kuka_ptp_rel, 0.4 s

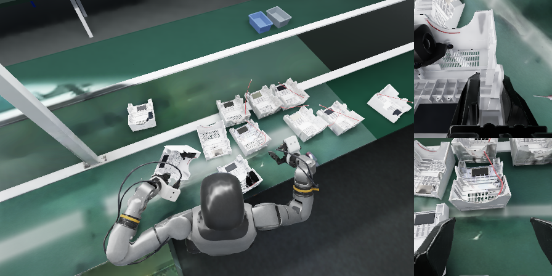R joints -12 -52 -33 -19 18 72 58, 298 -277 164, 72 31 -62, 36 -93 -5, 82. L joints 66 78 75 -46 -1 -13 -52, 194 202 173, 56 -28 -78, -61 50 -62, 19. Camera -120 49 1053, 48 -2 -87, -5 -100 -1

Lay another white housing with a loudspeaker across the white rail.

L: PTP_REL {A1 -4.99, A2 -5.66, A3 -19.30, A4 10.52, A5 -9.44, A6 -4.50, A7 18.87}
L: GRIP(0.0)
